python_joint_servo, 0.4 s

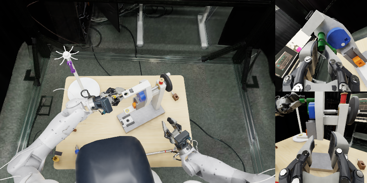R joints -13 -2 -46 -124 -30 16 -59, 351 -209 261, 79 54 29, 56 -83 0, 31. L joints 59 -55 -46 -96 90 -19 27, 462 -10 347, 30 -94 16, -62 -32 -71, 14. Camera 17 -44 1255, 44 -3 -90, -1 -100 2
right.servo_j([-0.229, -0.037, -0.803, -2.169, -0.521, 0.279, -1.032])
right.gripper.move(0.031)
left.servo_j([1.025, -0.968, -0.803, -1.681, 1.572, -0.327, 0.471])
left.gripper.move(0.014)

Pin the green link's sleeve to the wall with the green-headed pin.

left.servo_j([1.005, -1.004, -0.790, -1.655, 1.583, -0.328, 0.460])
left.gripper.move(0.000)
